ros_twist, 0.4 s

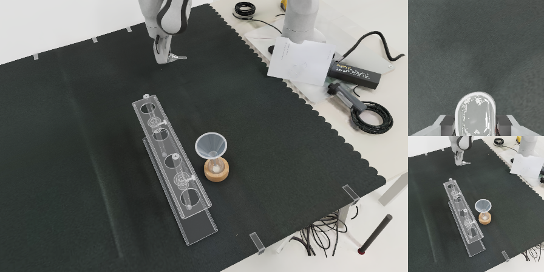R 464 -206 65, -8 4 -100, -47 -88 0, 34. Camera 705 761 793, -22 -57 -79, -90 42 -6

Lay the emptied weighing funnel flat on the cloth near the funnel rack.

twist: {linear: {x: 0.161, y: 0.173, z: 0.029}, angular: {x: -0.01, y: 0.00, z: -0.78}}
gripper: {position: 0.029}
